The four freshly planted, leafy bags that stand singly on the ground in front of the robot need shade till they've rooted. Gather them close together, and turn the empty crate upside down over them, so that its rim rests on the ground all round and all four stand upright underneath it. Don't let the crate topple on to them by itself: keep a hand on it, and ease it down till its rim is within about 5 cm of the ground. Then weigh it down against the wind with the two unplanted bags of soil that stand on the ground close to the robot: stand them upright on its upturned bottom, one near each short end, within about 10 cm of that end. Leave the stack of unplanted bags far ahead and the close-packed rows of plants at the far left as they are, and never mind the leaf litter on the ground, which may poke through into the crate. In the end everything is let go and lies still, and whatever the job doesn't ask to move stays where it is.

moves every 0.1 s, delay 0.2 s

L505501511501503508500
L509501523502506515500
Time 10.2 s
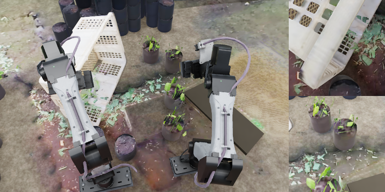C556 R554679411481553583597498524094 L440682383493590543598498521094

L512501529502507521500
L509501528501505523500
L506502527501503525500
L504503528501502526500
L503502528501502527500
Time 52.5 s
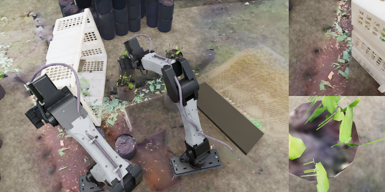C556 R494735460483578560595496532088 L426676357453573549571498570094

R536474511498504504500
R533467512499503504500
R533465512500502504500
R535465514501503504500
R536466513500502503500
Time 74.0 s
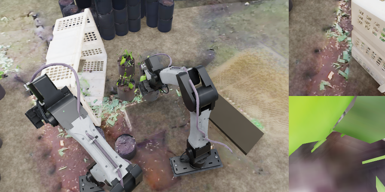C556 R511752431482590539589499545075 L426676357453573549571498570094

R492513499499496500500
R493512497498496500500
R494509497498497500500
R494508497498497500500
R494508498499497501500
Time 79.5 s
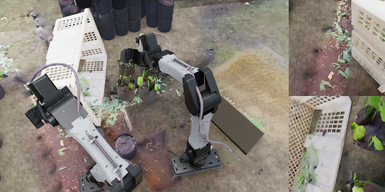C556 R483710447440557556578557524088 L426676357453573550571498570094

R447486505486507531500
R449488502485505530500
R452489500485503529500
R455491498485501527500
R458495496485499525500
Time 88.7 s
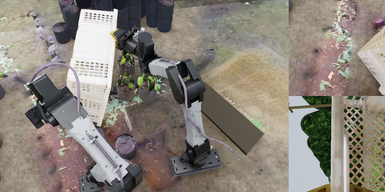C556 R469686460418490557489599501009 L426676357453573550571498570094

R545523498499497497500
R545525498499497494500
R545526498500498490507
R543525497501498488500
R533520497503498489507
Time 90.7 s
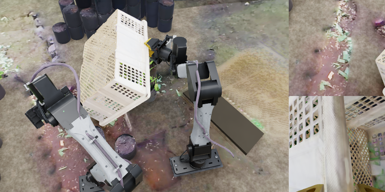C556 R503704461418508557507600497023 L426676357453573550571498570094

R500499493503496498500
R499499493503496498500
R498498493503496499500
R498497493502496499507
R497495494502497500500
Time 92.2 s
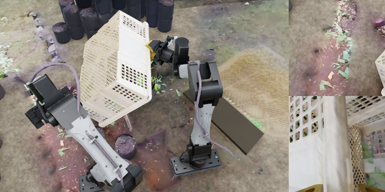C556 R504706460417510555510599498024 L426676357453573550571498570094

R499496502
R501490502501501500540
R504483503501501499540
R511479507503505498540
R517470512507508498531
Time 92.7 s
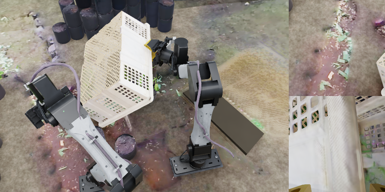C556 R502708457414513550511599493063 L426676357453573550571498570094

R522474515510511498519
R527484517510513499505
R533495518509515500500
R538506517507517501500
R545519518503516502500
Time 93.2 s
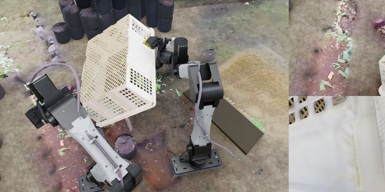C556 R503707455414512550512599497093 L426676357453573550571498570094

R549529520501515502500
R548533522500514502500
R547537521498513502500
R544538519498512503500
R541536518497512504500
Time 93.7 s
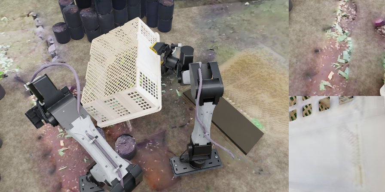C556 R512716456416508554509600499093 L426676357453573550571498570094

R540540518492512506500
R539541519489512509500
R536538518488511509500
R534538518486511510500
R529533517487510509500
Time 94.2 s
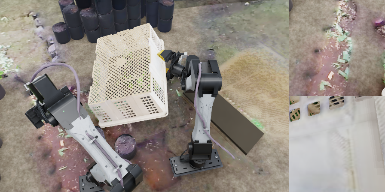C556 R520731458417506556502600492094 L426676357453573550571498570094

R525528517489508509500
R522522516491508508500
R520515515494507506500
R519512515495507505500
R519510515496507504500
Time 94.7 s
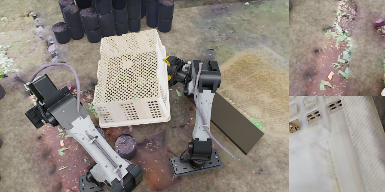C556 R525742459418508557494597478094 L426676357453573550571498570094

R518510515497508503500
R518511514497508502500
R518511514498508502500
R519512514498508502500
R518510514498508502500
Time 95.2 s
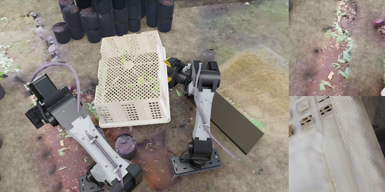C556 R526745460418508557492596475094 L426676357453573550571498570094

R518507514498508502500
R517504514499508501500
R517502514500508501500
R517502514500508501500
R517502514500508501500
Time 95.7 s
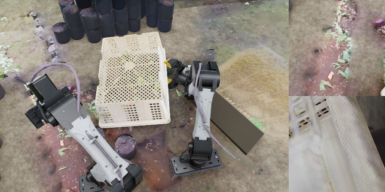C556 R526747460418508557491596473094 L426676357453573550571498570094

R515501512500507501500
R514498511501507500500
R512497509501506500500
R509497507501505500500
R505498505501503500500
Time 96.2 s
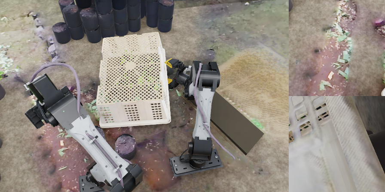C556 R528748462420508559489595472094 L426676357453573550571498570094

R502499503
hold
hold
hold
hold
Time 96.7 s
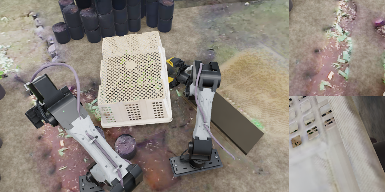C556 R530747463422508561488595473094 L426676357453573550571498570094

R501502501497500497500
R502504502493501494500
R503501502492501491500
R504499501493502489500
R505498501495502488500
R507497501497502488500
R510496500500502489500
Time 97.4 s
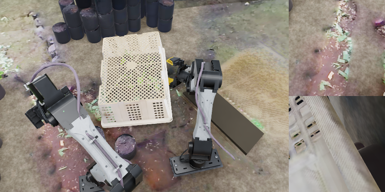C556 R531751465424524560494590457094 L426676357453573550571498570094

R513496500501502490500
R519495500502501490500
R525495500502501490500
R537495500504501490500
R540495499505499490500
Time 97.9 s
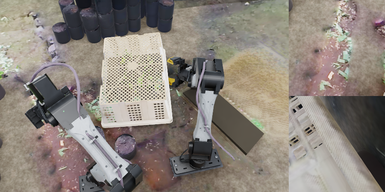C556 R536752465428534560502588452094 L426676357453573550571498570094

R527470497505497492500
R514445495505496494500
R504422497511491490500
R502409501517486484500
R500410500520483480500
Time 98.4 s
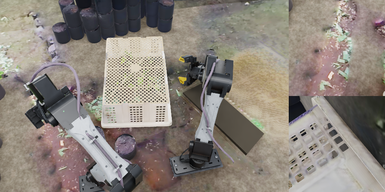C556 R549744466433543561507585448093 L426676357453573550571498570094

R498416497521482478500
R495420496520482478500
R495421496520482477500
R495421497521482476500
R494420496521482476500
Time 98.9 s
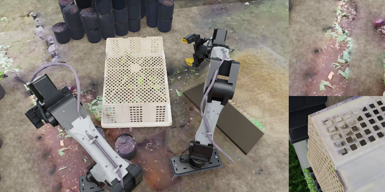C556 R551712467433550555534587463093 L426676357453573550571498570094

R494421496521482476500
R494426498519482476500
R493462501513486483500
R492498505507490489500
R491520502499493495500
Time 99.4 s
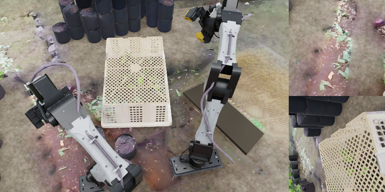C556 R553675466438553558561579492093 L426676357453573550571498570094

R490522501496495498500
R489516498496495499500
R488514497496495500500
R491512498497496500500
R495509500498497500500
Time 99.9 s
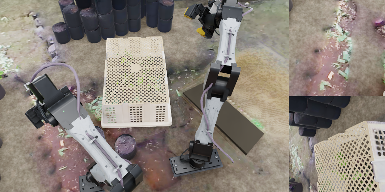C556 R552679466439556556565576495093 L426676357453573550571498570094

R497505499
R498504499
hold
R499497499
R499497499
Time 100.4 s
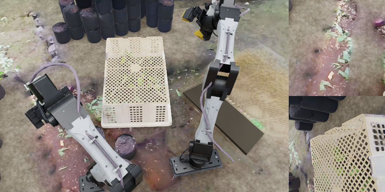C556 R551681466438558553565575495093 L426676357453573550571498570094

R499497499
R499497499
R499497499
R499497499
R499497500
R500498500
R500498500
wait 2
R493498487504495500500
R485497474506490499500
R481495464507487498500
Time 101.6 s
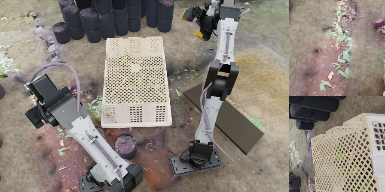C556 R550682466437557553565576496093 L426676357453573550571498570094

R475486460512485497500
R472483458514484497500
R472486460513484497500
R469490465512484497500
R466494469512484497500
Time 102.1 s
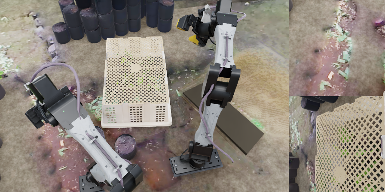C556 R541681452429554545565575513093 L426676357453573550571498570094

R466496471511485497500
R464496473511484497500
R463495476511484497500
R464496478511485498500
R463497479511486498500
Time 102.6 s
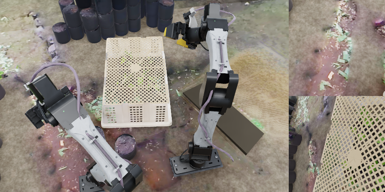C556 R527680443422551536562569536093 L426676357453573550571498570094

R462497478510486498500
R464497478509486498500
R467498474510486497500
R470498470511486497500
R473497469511487497500
